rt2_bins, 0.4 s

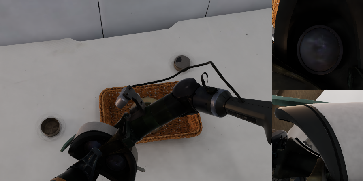R 251 80 214, -17 89 -43, 64 -24 -73, 74. L 196 121 201, 42 -45 -79, -46 64 -61, 15. Camera 8 62 926, 46 -10 -89, -21 -98 0

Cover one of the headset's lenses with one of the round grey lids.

0 130 118 133 128 128 129 6 128 129 127 129 128 127 255
